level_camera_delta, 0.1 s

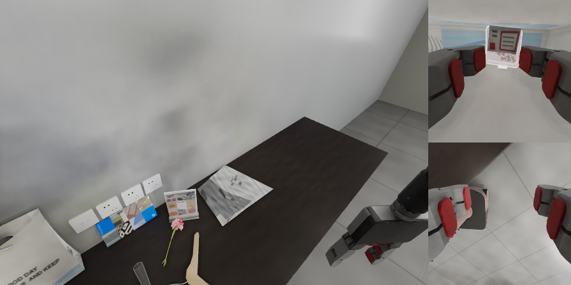R 420 668 271, 0 100 3, 100 0 2, 106. L -678 879 268, -3 100 4, -75 1 -66, 48. Base. Camera 936, 0 62 79, 100 0 0

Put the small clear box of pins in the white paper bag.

R500500500500500500500 L500504500500500500499 B500500500
